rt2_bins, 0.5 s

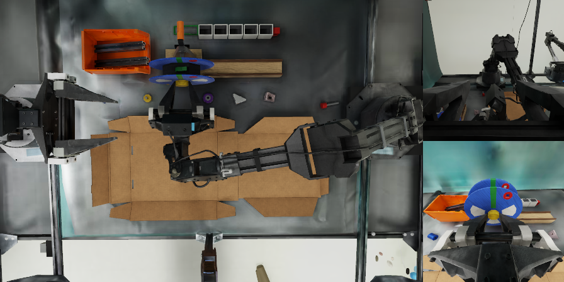R 80 66 109, 94 0 -33, 0 -100 0, 30. L -4 177 328, -2 -100 1, -100 2 0, 54. Camera -22 5 864, -3 -1 -100, 0 -100 1

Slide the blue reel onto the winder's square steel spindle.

0 133 127 129 128 128 128 255 128 128 128 128 128 128 0
